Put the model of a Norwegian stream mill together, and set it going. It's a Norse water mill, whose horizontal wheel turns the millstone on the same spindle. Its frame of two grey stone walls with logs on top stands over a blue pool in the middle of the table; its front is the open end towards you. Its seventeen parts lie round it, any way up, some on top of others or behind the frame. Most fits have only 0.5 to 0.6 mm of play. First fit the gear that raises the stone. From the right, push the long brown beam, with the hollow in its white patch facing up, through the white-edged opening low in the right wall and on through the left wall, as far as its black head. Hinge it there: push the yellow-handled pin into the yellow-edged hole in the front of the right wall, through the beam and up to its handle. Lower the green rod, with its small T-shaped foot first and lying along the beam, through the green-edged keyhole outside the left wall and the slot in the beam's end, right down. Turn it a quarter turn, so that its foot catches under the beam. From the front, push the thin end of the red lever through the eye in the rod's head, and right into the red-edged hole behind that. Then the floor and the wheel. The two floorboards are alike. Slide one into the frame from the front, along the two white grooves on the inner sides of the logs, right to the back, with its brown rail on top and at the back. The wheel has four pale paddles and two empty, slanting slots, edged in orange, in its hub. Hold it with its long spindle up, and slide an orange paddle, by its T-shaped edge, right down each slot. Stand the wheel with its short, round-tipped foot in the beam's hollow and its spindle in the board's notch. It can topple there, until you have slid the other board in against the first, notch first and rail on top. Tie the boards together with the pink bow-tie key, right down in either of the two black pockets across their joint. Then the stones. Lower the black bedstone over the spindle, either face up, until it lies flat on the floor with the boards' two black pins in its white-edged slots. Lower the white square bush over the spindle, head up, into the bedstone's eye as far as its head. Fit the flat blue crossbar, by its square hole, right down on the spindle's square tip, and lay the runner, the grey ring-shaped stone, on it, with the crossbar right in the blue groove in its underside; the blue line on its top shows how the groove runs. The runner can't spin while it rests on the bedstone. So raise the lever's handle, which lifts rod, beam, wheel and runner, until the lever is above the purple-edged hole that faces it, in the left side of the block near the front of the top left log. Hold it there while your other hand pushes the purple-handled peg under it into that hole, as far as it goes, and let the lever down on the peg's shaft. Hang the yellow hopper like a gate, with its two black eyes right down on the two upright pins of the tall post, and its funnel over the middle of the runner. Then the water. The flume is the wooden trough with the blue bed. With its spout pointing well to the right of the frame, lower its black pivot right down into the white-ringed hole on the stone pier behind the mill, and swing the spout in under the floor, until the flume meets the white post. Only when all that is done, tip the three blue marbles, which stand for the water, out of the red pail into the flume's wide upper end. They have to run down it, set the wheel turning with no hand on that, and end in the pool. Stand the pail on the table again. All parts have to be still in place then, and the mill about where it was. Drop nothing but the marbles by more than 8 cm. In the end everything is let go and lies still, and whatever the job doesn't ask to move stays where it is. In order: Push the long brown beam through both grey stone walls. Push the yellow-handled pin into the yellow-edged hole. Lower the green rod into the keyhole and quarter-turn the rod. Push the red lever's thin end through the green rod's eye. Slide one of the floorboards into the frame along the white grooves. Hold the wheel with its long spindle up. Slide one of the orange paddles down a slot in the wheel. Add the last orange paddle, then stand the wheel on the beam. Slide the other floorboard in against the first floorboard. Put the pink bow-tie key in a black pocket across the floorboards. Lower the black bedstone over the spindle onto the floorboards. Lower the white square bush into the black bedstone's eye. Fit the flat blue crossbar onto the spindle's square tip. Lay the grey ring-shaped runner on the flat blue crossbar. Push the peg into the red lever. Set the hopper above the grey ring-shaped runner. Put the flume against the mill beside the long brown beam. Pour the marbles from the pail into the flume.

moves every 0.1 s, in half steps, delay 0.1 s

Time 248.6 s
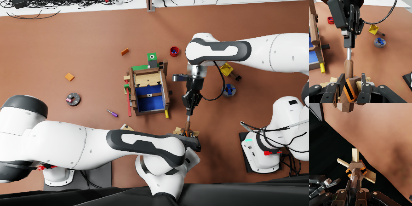C569 R537734323488556418570563533013e618625315 L535732302532563570595481473034e410632277

L471502506501496508500
L471500506501496508500
L478496504501496506500
L484494501
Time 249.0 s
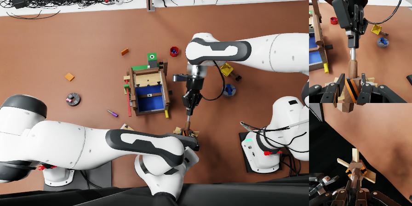C569 R537734323488556418570563533013e618625315 L532732303530564571595484475034e410632277

L491494499
L497496498
hold
hold
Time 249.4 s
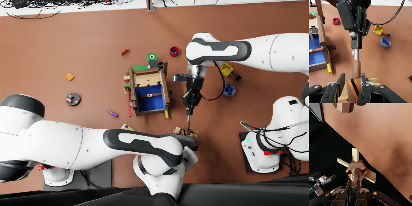C569 R537734323488557418570563533013e618625315 L531731303528564571596485476034e409631277

hold
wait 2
L488490504497506505522
L475480504496510509522
L450476519495516514519
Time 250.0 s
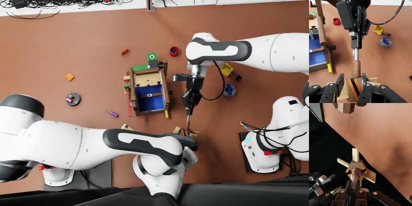C569 R537734323488557419570563533013e618624315 L530731303528564571596486475042e407630277

L430476529494520515510
L436482528492518511500
L431490532490520510500
L427496534489522512500
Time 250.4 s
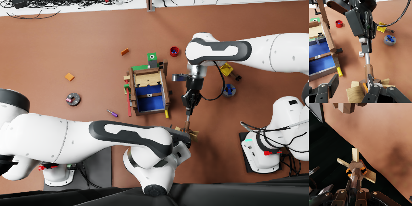C569 R537734323488557419570563533013e618624315 L522728307527567569595494469056e399627279

L419500538490524515500
L440500526491518509500
L438500525490520507500
L436500525490522510500
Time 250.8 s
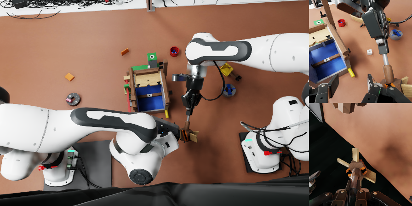C569 R537734323488557419570563533013e618624315 L511728314527571565592501461056e388624282

L425502533489526512500
L442500527491520509500
L438498529491522506500
L433498529491524509500
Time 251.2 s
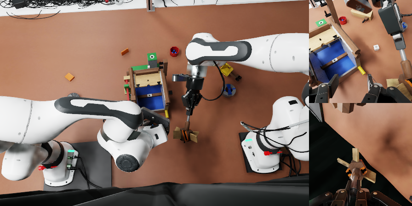C569 R537734323488557419570563533013e618624315 L501728319527575561588507453056e378623285

L425500533491526509500
L443498526491520506500
L442498527492522504500
L438498529491524506500
